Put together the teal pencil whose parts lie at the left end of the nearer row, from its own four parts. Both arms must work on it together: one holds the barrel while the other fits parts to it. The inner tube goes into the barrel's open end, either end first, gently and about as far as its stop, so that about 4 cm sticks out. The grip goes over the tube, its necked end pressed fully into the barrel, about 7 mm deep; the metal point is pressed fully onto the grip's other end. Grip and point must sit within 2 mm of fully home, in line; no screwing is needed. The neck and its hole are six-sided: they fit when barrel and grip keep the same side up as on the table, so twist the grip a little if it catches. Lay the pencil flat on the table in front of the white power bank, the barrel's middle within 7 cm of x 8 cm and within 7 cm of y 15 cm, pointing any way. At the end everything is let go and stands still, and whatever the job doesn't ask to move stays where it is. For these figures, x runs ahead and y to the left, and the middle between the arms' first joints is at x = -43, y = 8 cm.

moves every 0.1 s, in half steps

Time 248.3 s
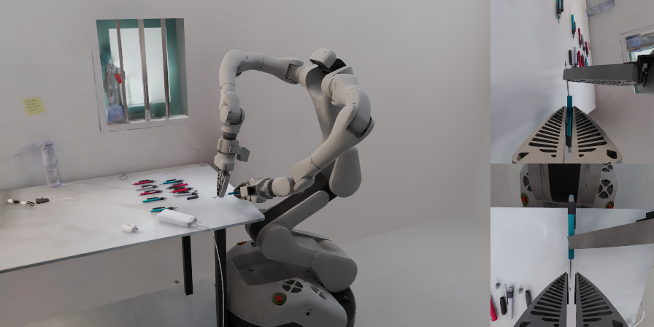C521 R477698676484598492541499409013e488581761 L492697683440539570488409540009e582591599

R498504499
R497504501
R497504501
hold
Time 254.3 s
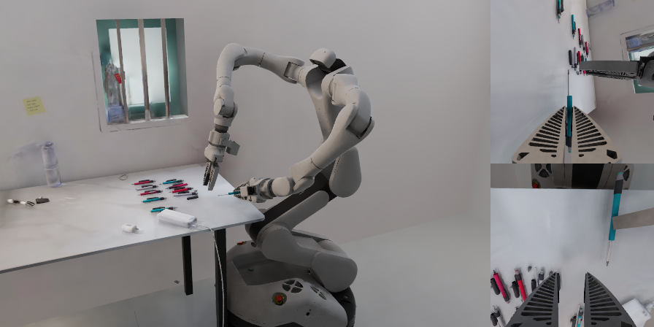C521 R462693689476597489541500409048e487575775 L492697683440539570488409540009e582591599

R447524505e497538497
R450526508501502496500
R473518503
R480514501
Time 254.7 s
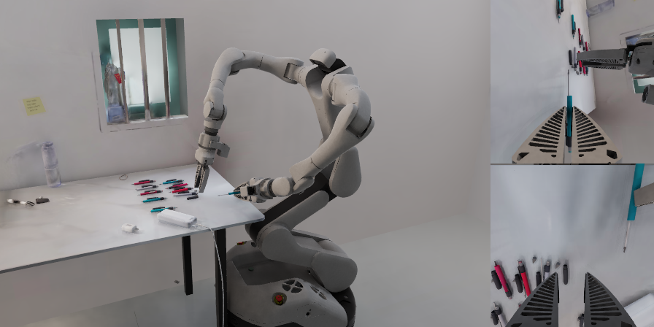C521 R453696690477597490540500409048e486580774 L492697683440539570488409540009e582591599

R478514501
R476516502499500497500
R482516502
R487514502
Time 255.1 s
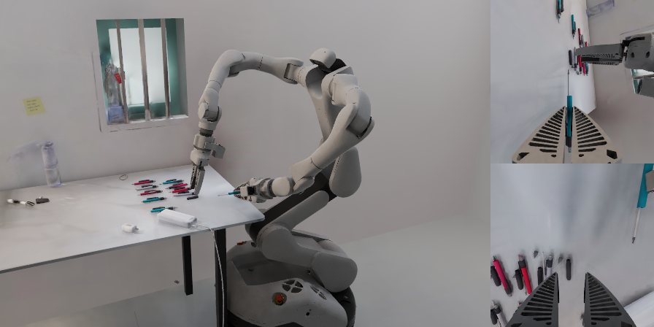C521 R448698690478597490540499408048e486582773 L492697683440539570488409540009e582591599

R491512501
R493510502501498498500
R493510502
R491510501
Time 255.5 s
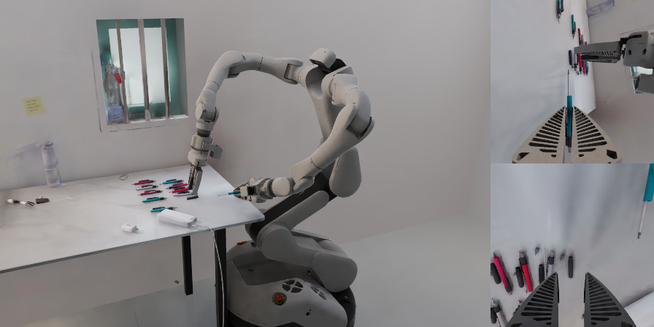C521 R446699691478597490541499409048e486583772 L492697683440539570488409540009e582591599

R491512501
R497510503
R502508501
R504506501
